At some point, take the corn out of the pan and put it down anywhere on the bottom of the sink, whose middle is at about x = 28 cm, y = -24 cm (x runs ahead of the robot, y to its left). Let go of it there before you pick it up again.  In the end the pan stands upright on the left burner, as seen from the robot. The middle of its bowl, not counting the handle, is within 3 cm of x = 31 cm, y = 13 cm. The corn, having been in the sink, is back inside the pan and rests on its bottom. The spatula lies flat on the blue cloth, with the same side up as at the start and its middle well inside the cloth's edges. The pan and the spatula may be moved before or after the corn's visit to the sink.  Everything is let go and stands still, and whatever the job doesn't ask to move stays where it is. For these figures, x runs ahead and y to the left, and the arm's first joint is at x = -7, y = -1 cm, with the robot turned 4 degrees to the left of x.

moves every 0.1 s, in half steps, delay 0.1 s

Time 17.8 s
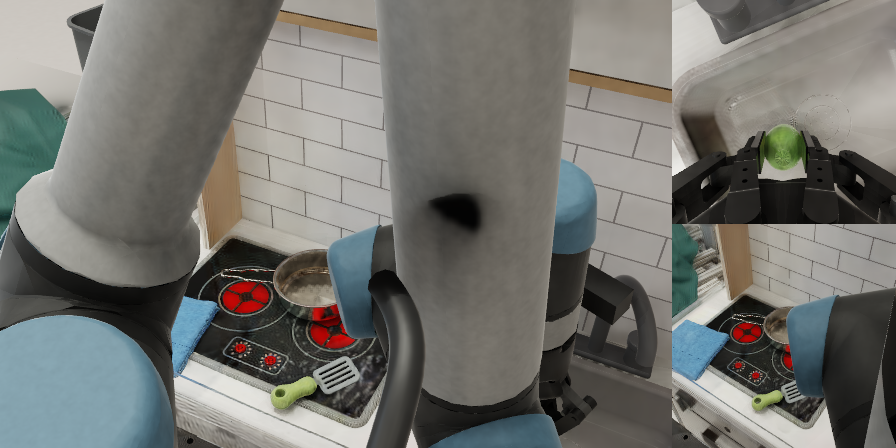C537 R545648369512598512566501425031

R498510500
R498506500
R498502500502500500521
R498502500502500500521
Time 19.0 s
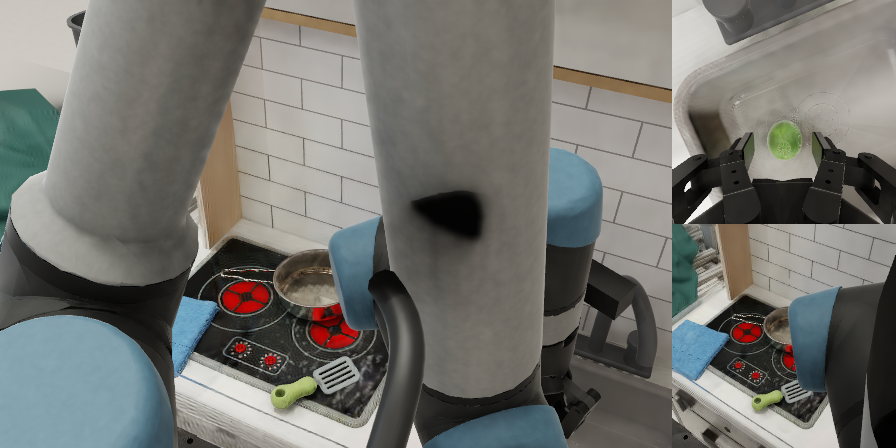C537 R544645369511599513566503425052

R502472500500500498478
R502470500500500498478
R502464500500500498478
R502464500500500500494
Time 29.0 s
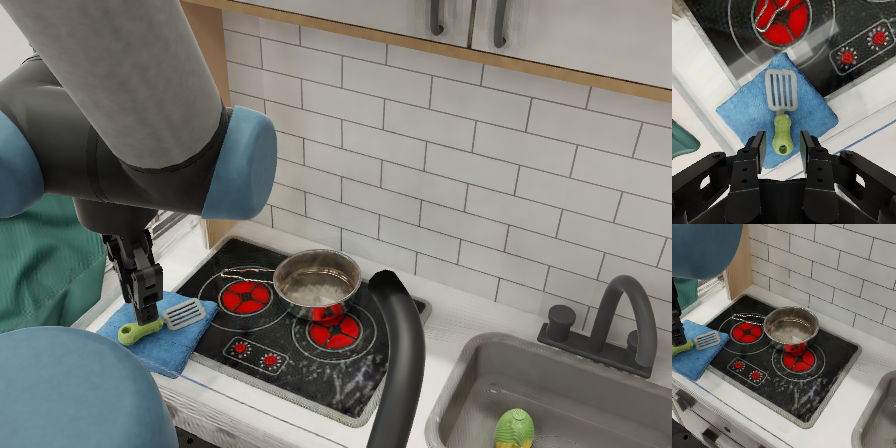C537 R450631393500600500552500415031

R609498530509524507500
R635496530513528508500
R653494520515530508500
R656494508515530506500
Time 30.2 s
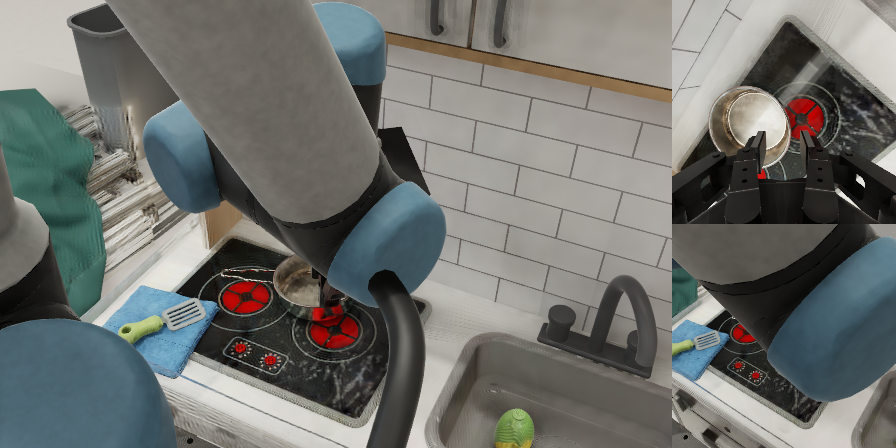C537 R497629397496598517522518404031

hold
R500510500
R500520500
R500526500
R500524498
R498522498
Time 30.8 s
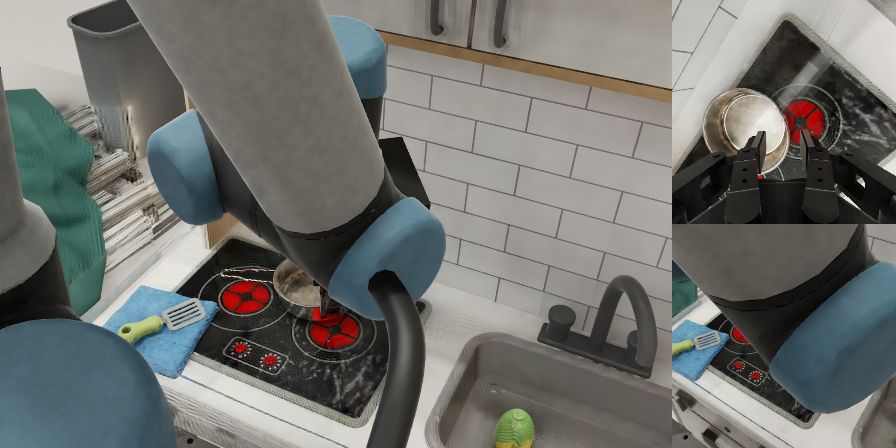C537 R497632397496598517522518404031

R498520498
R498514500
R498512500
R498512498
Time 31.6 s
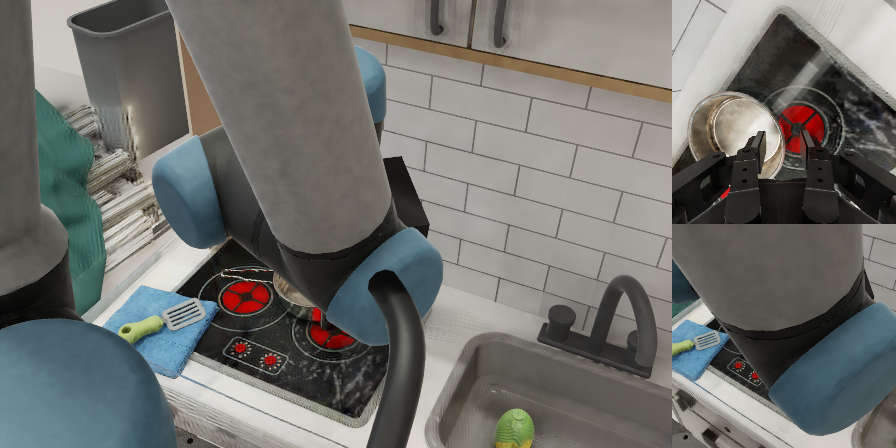C537 R497637397496598517522518404031

R498502500498500500485
R498502500498500500469
R498502500500500500483
R498500500500500500484
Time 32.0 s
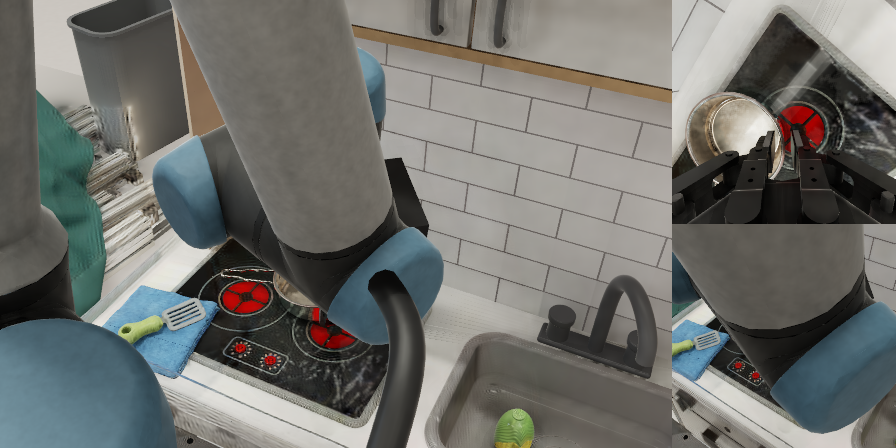C537 R497637397496599517522517404005

R498500500500500500495
R498500500500500500495
R500500500500500500495
hold
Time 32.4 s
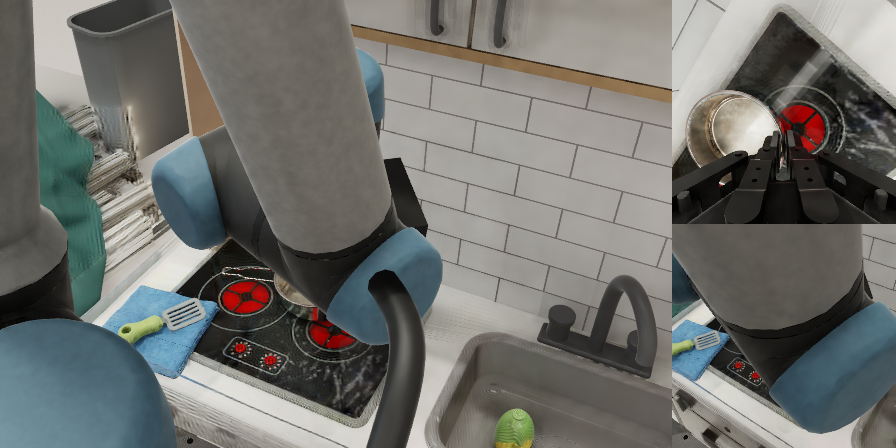C537 R497637397496599517522517404005

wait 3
R500488500
R500476500
R500466500
R502478500
R502490502
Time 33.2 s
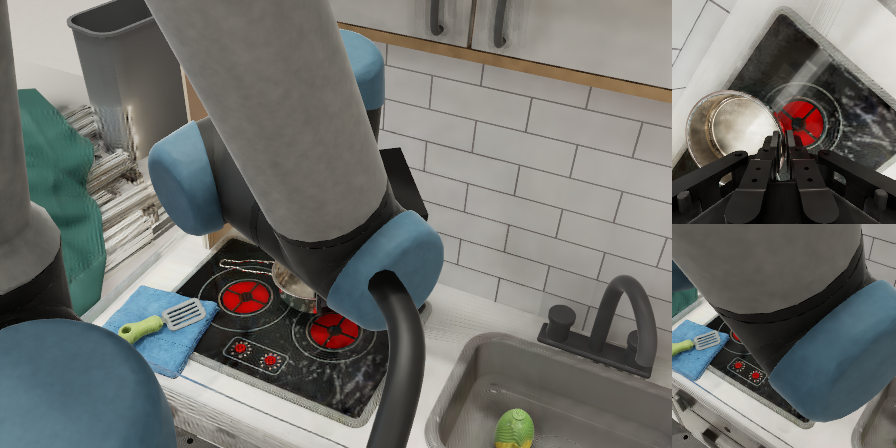C537 R496634397496599516522517404005

hold
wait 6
R490498503
R477500505
R469500508
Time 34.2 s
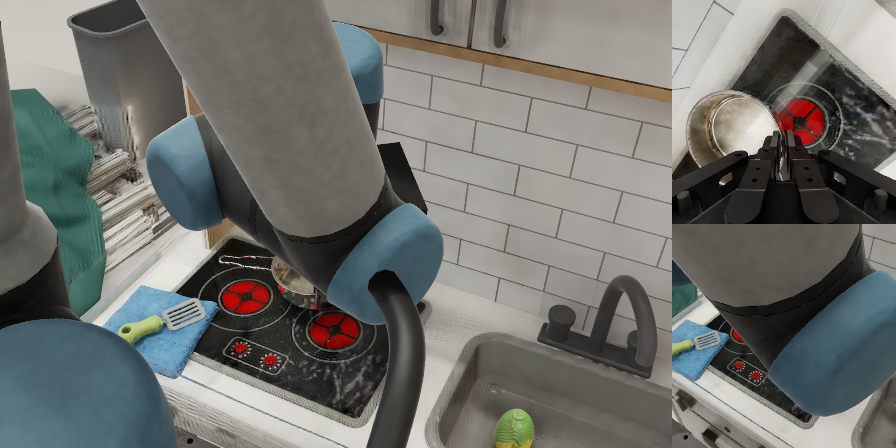C537 R496633397496599517521517404005

R467500508
R467500508
R473502505
R473502505
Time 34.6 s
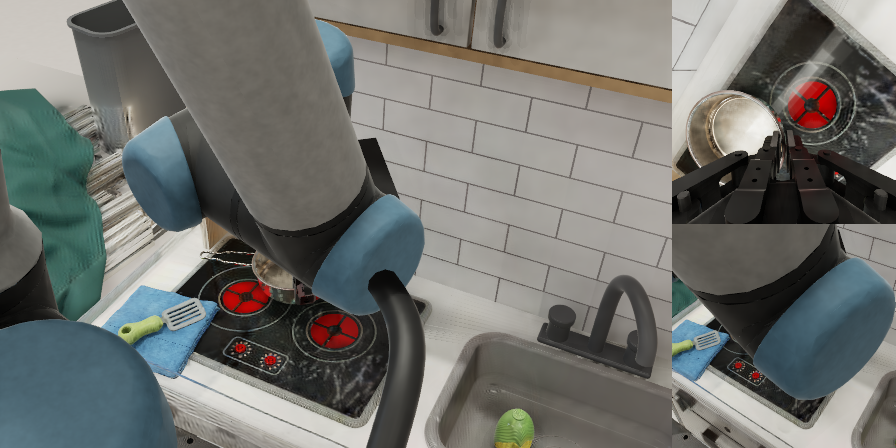C537 R490633399496598517521517404005

R471502504
R465502508
R465502508
R465502506
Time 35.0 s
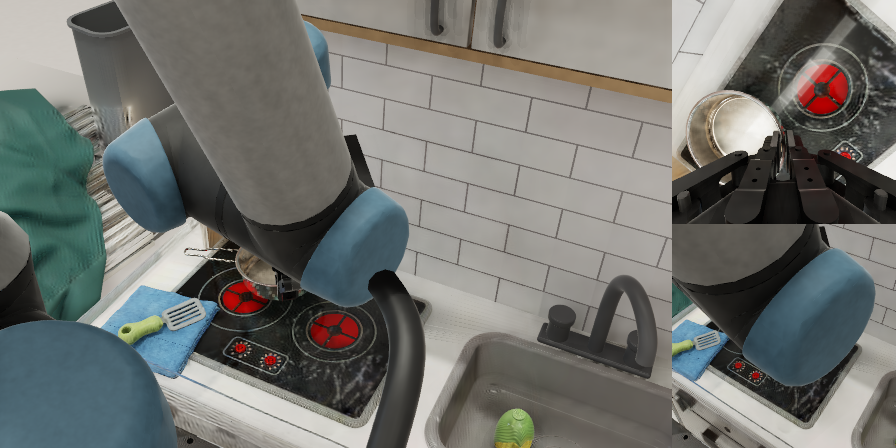C537 R485633401496598517521517404005

R465502506
R469508504
R471512504
R482512502
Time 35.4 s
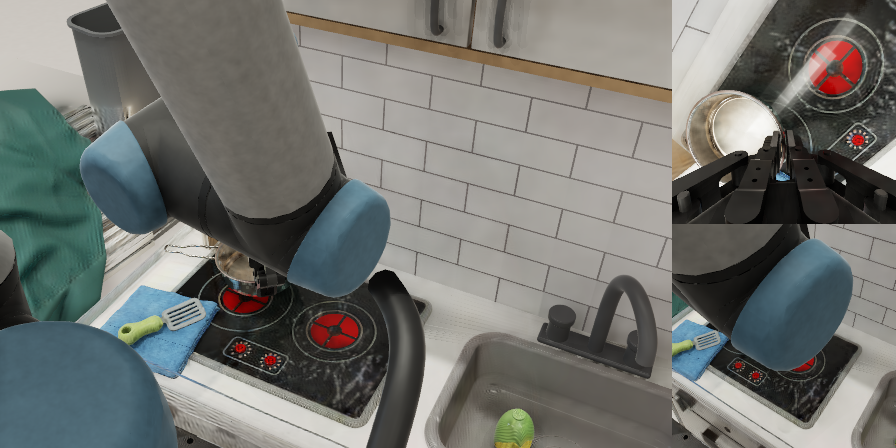C537 R480633402496598517521517404005

R490512499
R496516497
R497518496
R497516496
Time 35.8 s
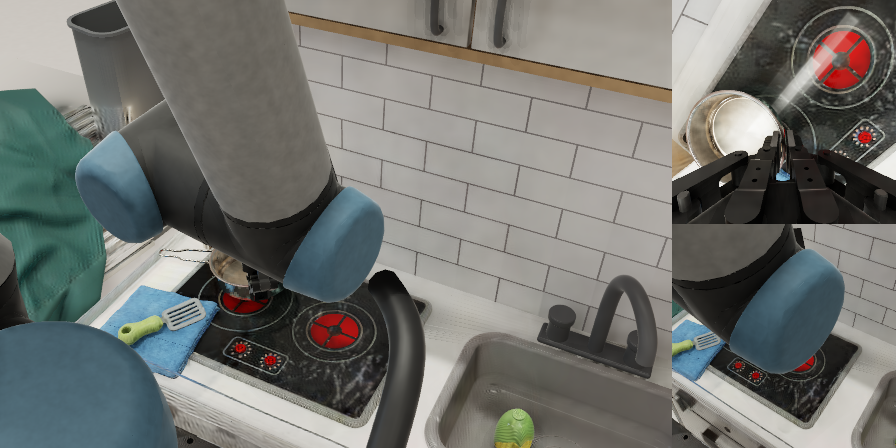C537 R479635403497598517522518404005

R497510496
R498506498
R498504498500500500519
R498502498500500500519
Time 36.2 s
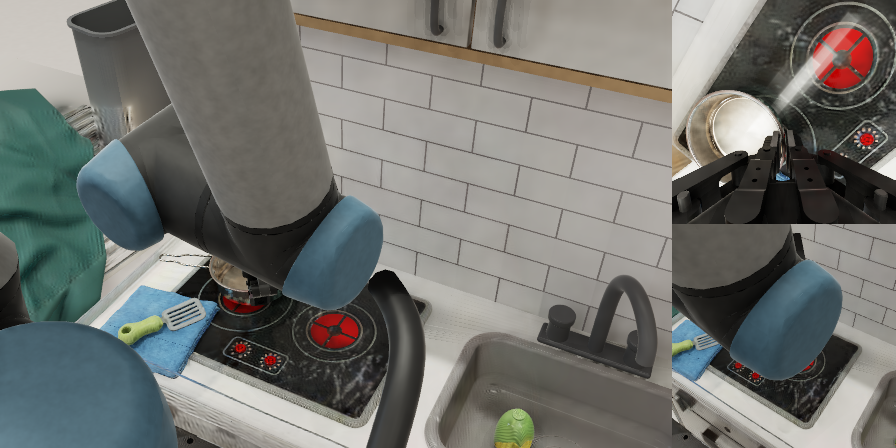C537 R478637402497598517522518404005

R499502496500500500519
R499502496498500502508
R498488498
R500476500
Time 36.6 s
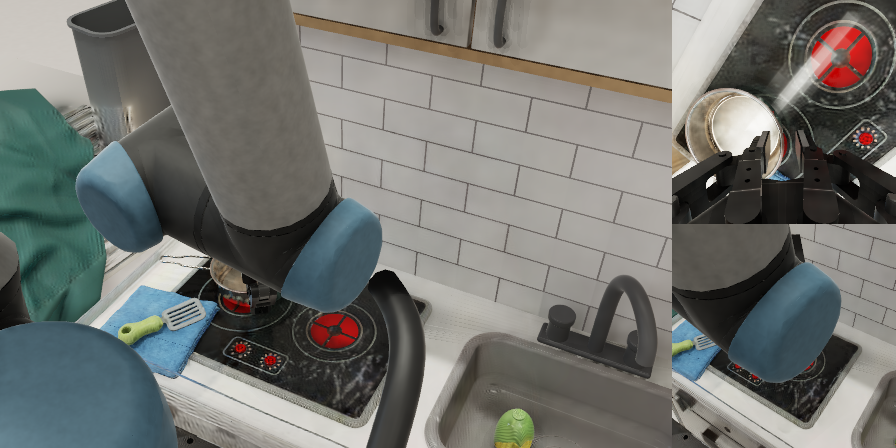C537 R478637402496599517522517404024

R500466500
R502466502502500498530
R502466502502500498530
R502474502500500498529
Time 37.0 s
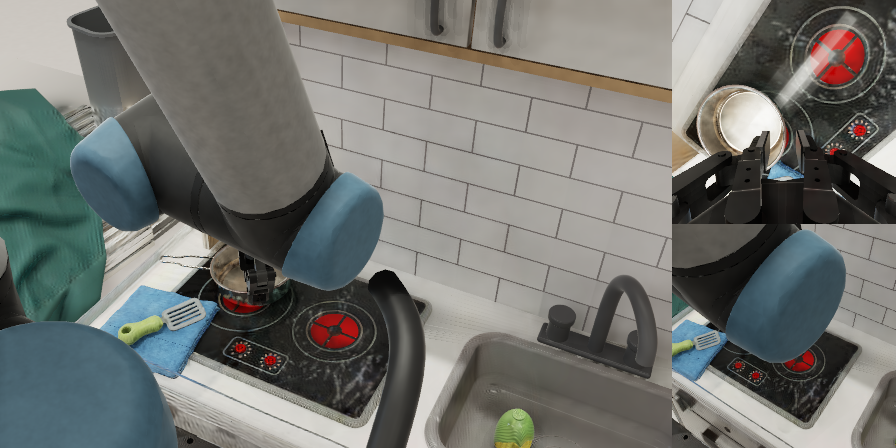C537 R478631402496598517521517404038

R500486500500500500516
R500494500
hold
hold
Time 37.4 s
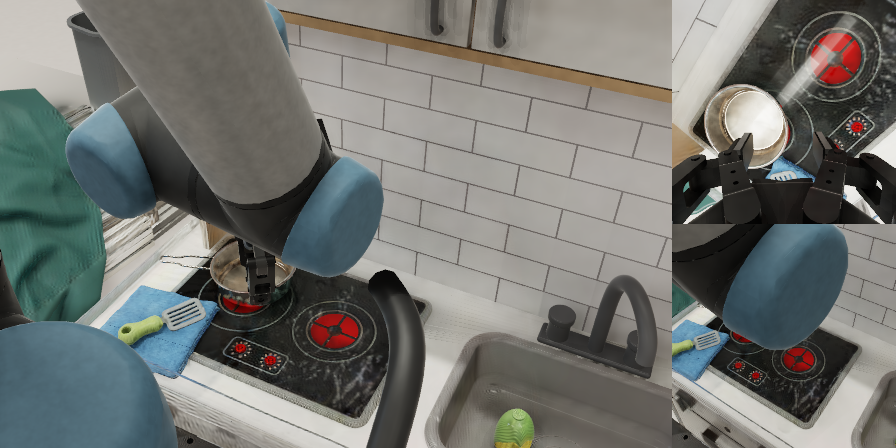C537 R478629402496599517521517404053

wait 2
R508500501
R526504499501496496500
R555508497503492494500
R584510491503490490500
R607514482504488488500
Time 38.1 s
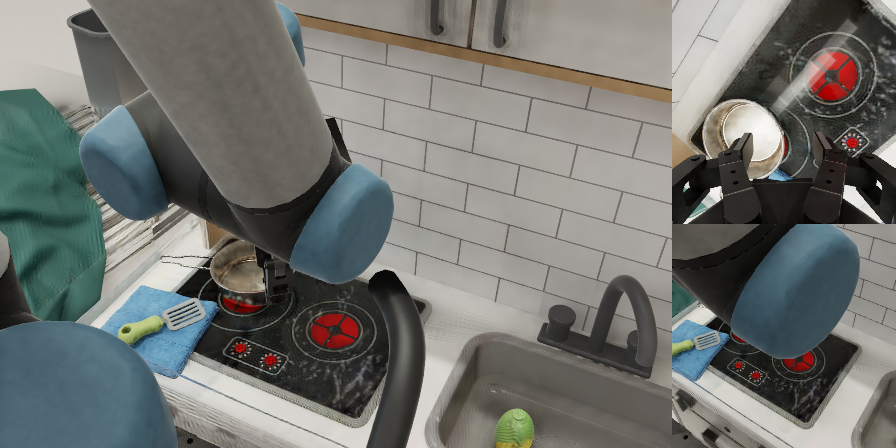C537 R484630402498598518525518405053

R623518470502486484500
R633520457500482484500
R638522443498482482500
R638522431496482481500
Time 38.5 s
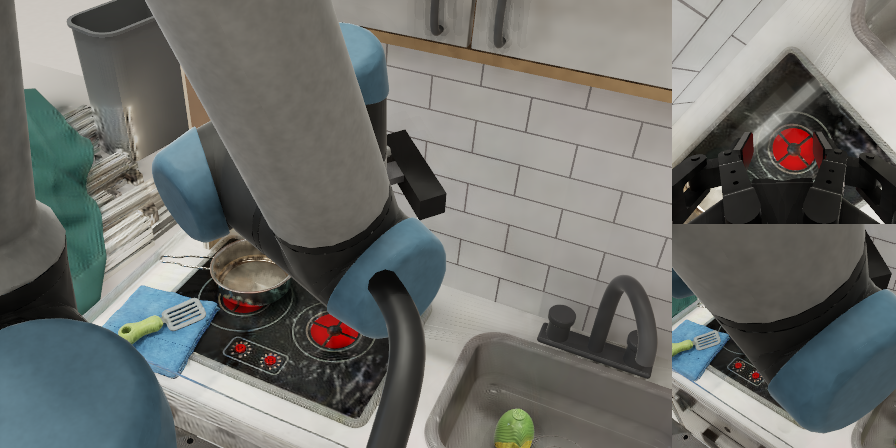C537 R507632396506598519536516408053

R633522421494482481500
R622520415492482483500
R608520411492484485500
R592518415492486487500
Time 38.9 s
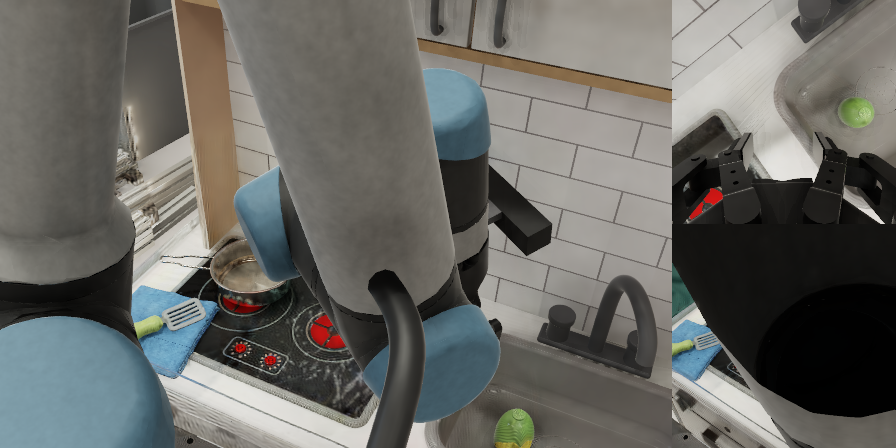C537 R533636380517597517549507413053

R573516423491490489500
R550512440493492491500
R529508461497496496500
R513504481
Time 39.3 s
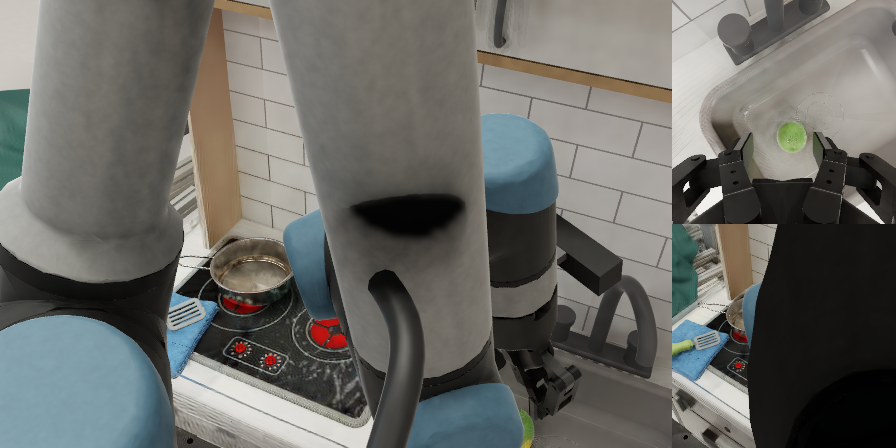C537 R544638370522596514554500416053

R501504494
hold
hold
hold
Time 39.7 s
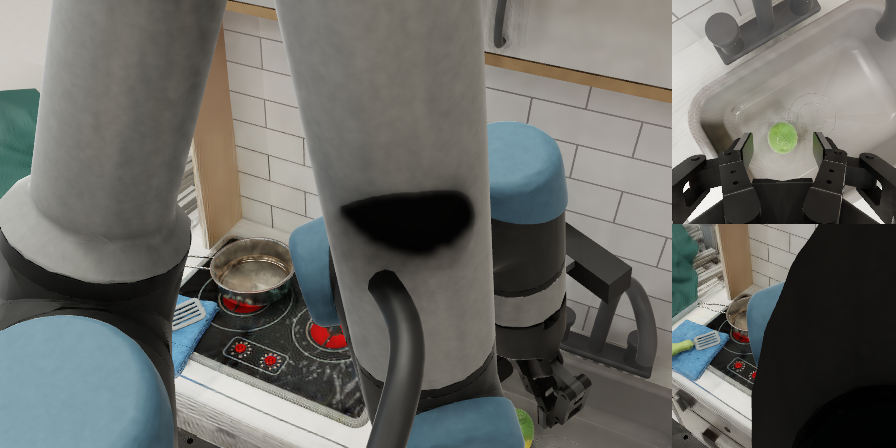C537 R544638368522596514554500416053

hold
R500514500
R500524500
R500534500
R498534500
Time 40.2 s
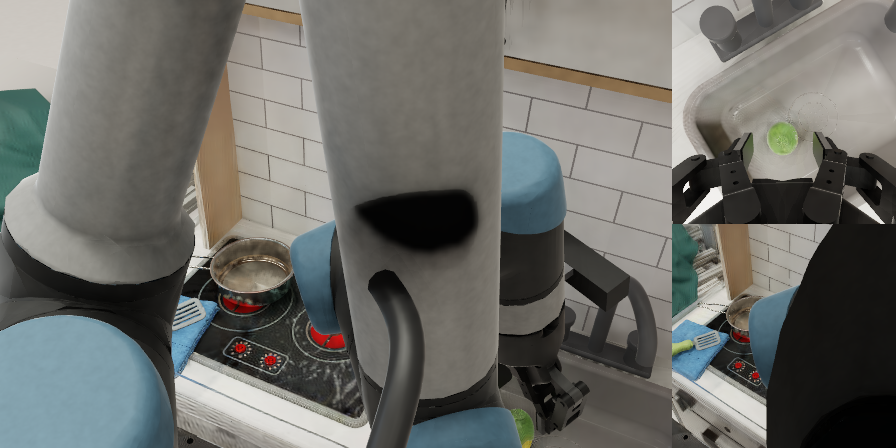C537 R544641368522597514554500416053

R498534500
R498532500
R500522500
R500520500
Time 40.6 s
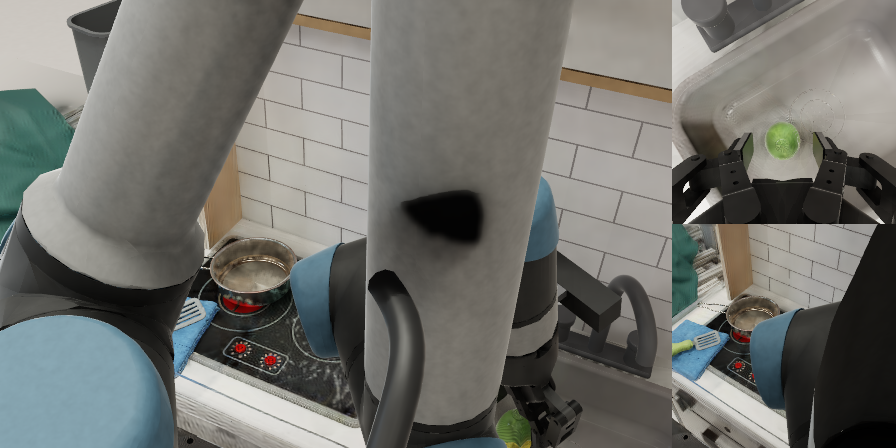C537 R544647368522597514554500416053

R502520500
R500522500
R502518500
R502508500498500500490
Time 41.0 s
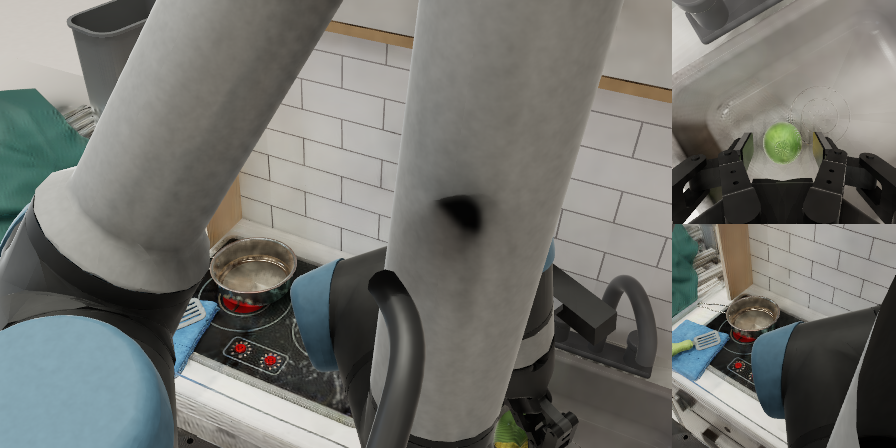C537 R544650368522597514554500416053

R502504500498500500490
R500500500500500500460
R500500500500500500460
R500498500500500500460
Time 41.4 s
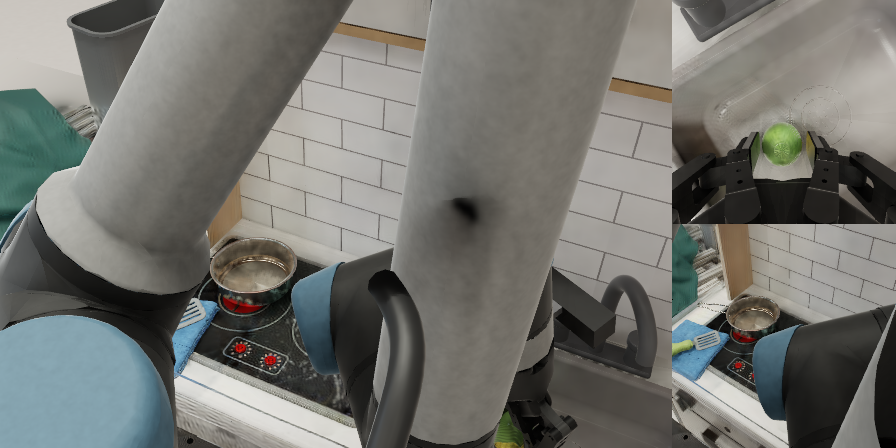C537 R544651368522597514554500416038

R500496500500500500467
R500498500500500500468
R500498500500500500469
hold
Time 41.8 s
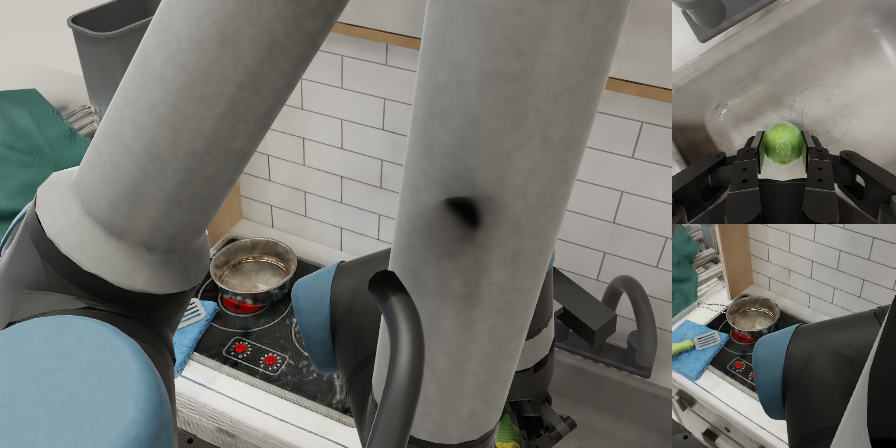C537 R544651368521597514554500416031

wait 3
R500486502
R500474502
R500466500
R500466500
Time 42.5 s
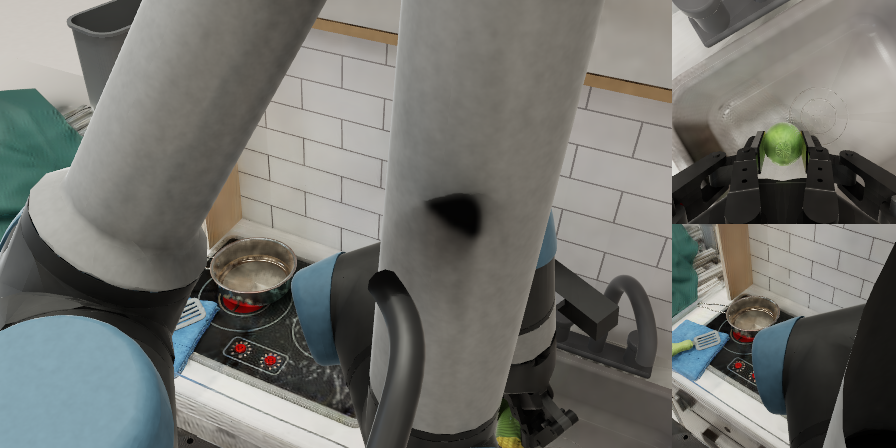C537 R544648368522597514554500416031

R500466500
R500466500
R500474500
R500474500
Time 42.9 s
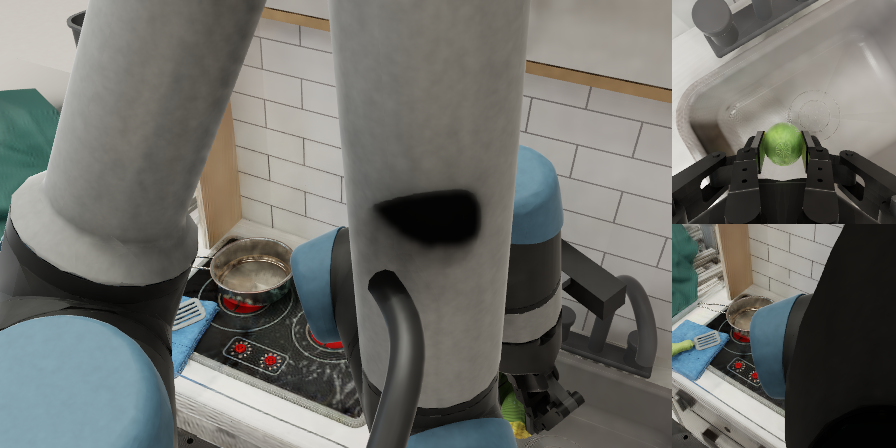C537 R544642368522597514554500416031

R500472500
R500466500
R500466500
R502466500
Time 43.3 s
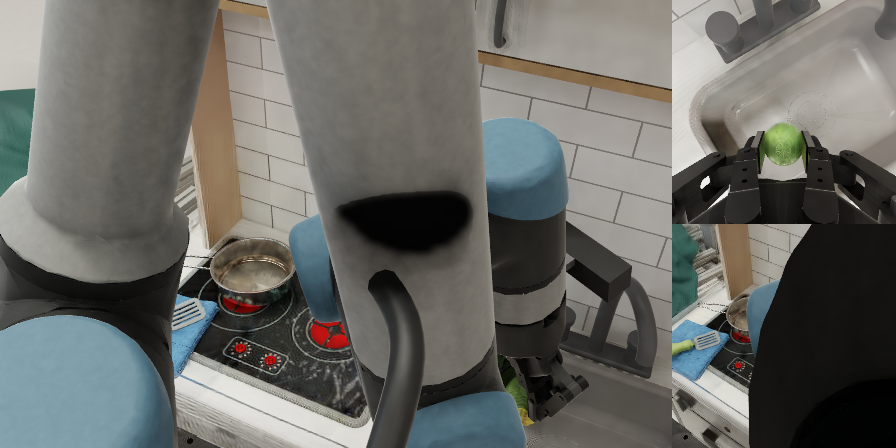C537 R544636368521597514554500416031

R502470500
R502482500
R502494500
hold
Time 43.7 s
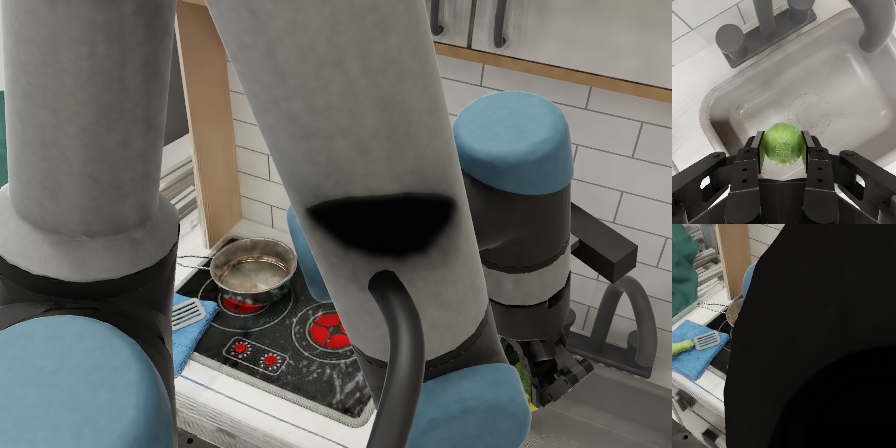C537 R544632368522597514554500416031

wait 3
R495498509500496500490
R477496535500488500490
R451492570500478500490
R420490605500468500490
R389486623500460500490
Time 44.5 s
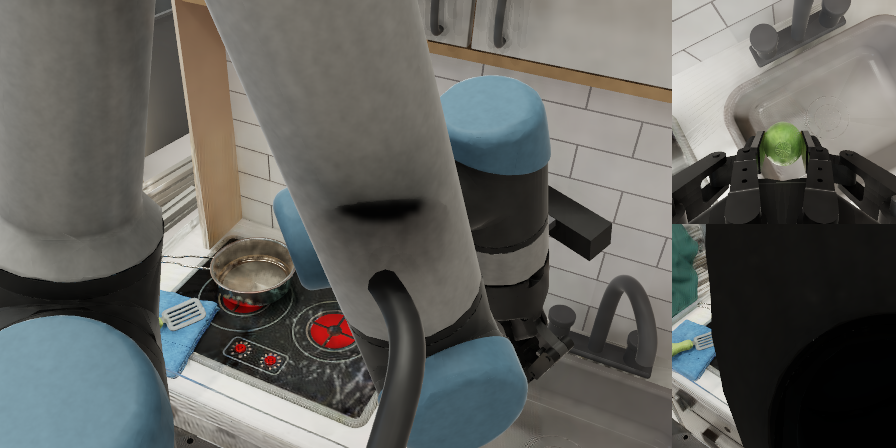C537 R539632376520597516561500421031

R362484631500454500490
R340480626500452500490
R325480616500452498490
R320480596500452498490
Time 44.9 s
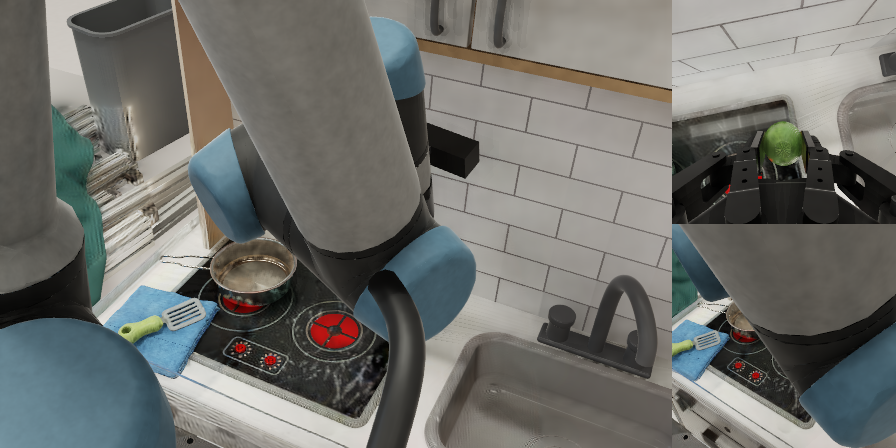C537 R509629402514597521583500444031

R327482574500456500490
R346484553500462500490
R379486535502470500490
R421490518502480500490
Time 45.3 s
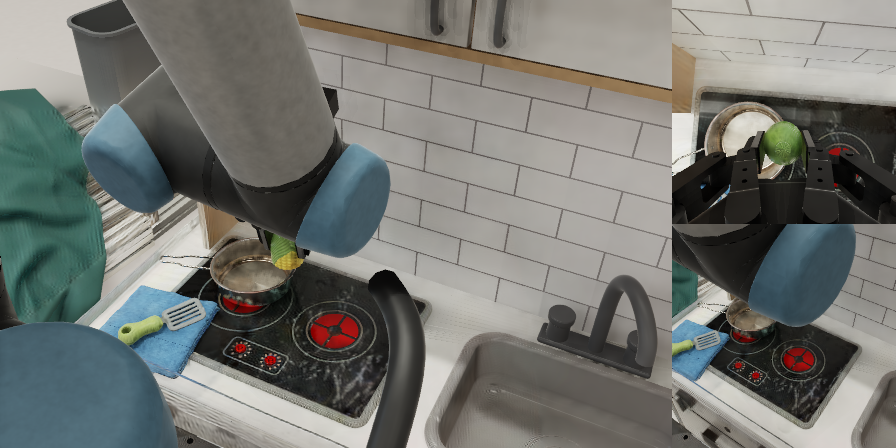C537 R483626412509597524594500465031

R465494508500492500490
R490498503
hold
hold
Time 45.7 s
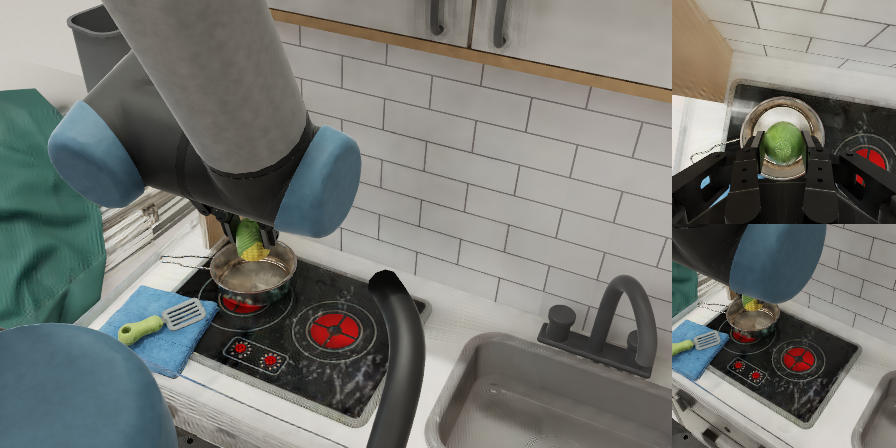C537 R476625414508597524595500470031

hold
R500512500
R500524500
R500534500
R498534500
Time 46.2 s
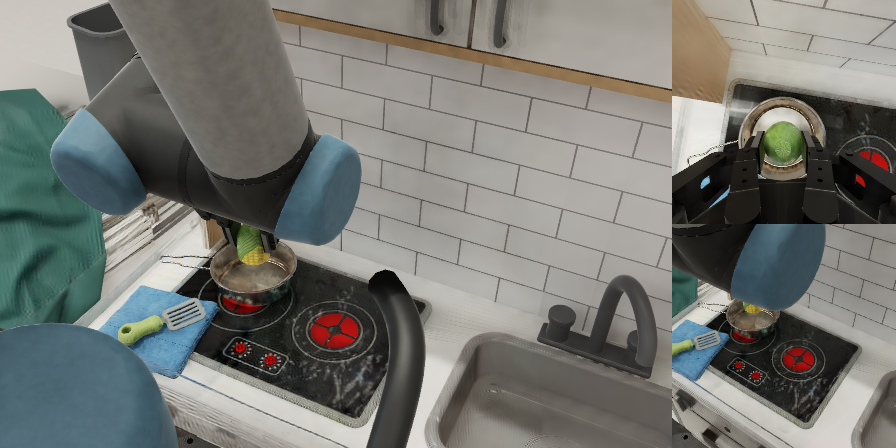C537 R476628414508597525595500470031

R498534498
R498530498
R500528498
R500522498
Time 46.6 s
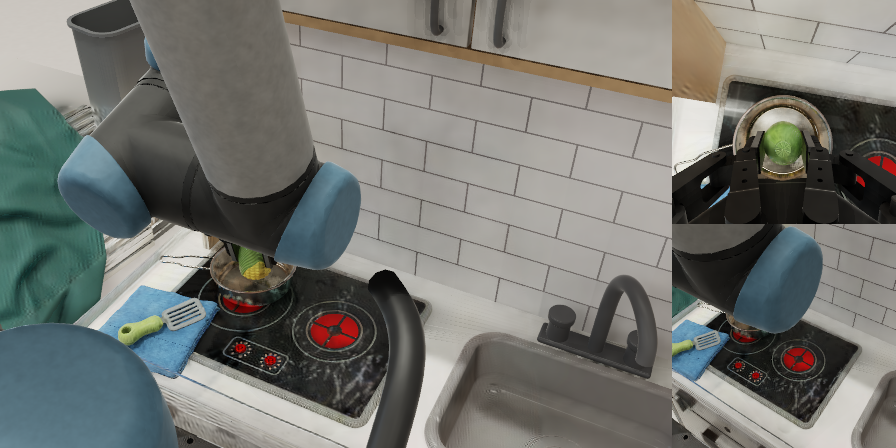C537 R476633414508597525595500470031

R498518498
R499510496
R499506496
R501502496500500500521
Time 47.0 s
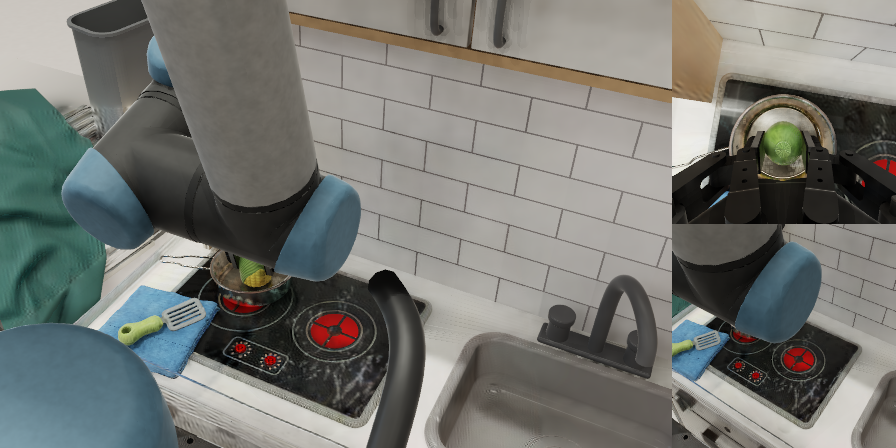C537 R476635414508597525595500470031

R500502498500500500521
R500502498500500500521
R500502498500500502515
R500488500
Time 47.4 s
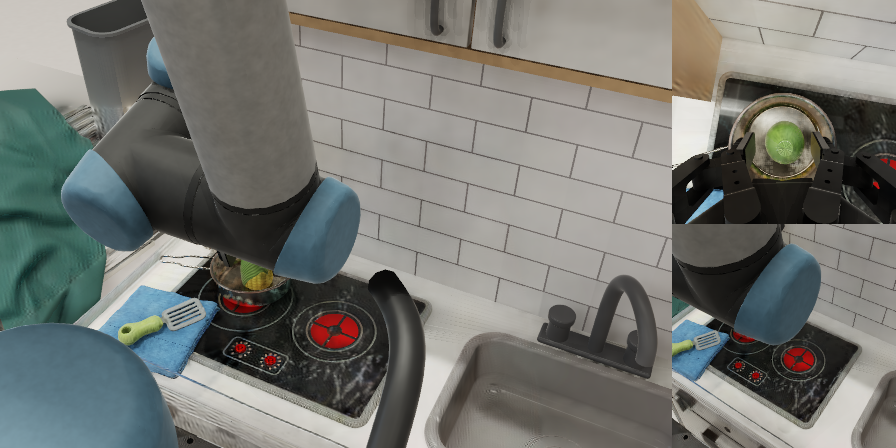C537 R476636414508597525596500470052

R500476500
R500466500
R500468500
R500466500
